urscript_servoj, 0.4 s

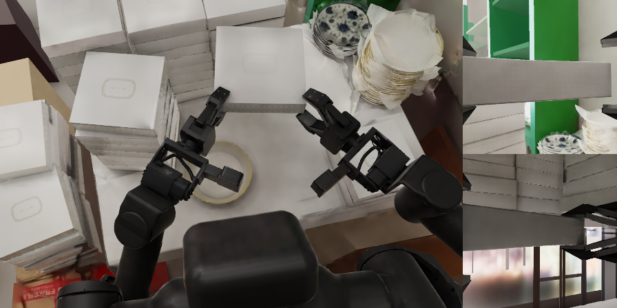R joints 34 -62 -16 -141 33 0 1, 404 -179 370, 79 61 -1, 0 1 100, 79. L joints 2 11 -21 -135 -76 -7 -37, 435 -9 367, 81 -59 -1, 0 1 -100, 42. Camera 21 22 1103, 36 -4 -93, -12 -99 0
servoj([0.5922, -1.0882, -0.2735, -2.4685, 0.5694, 0.0066, 0.0260]) # right
rq_move(65) # right
servoj([0.0289, 0.1990, -0.3690, -2.3623, -1.3285, -0.1307, -0.6391]) # left
rq_move(153) # left

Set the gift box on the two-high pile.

servoj([0.5733, -1.0958, -0.2531, -2.4673, 0.5687, 0.0154, 0.0247]) # right
rq_move(64) # right
servoj([0.0124, 0.2054, -0.3995, -2.3573, -1.3323, -0.0984, -0.6293]) # left
rq_move(202) # left
